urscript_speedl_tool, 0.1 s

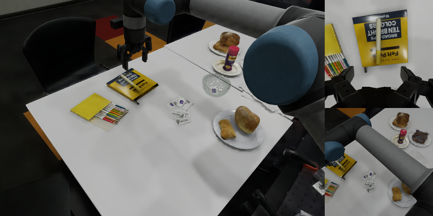R -71 468 700, 0 100 -1, 72 0 69, 85. Camera 608, 5 71 71, 100 -7 0

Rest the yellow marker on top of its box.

halt
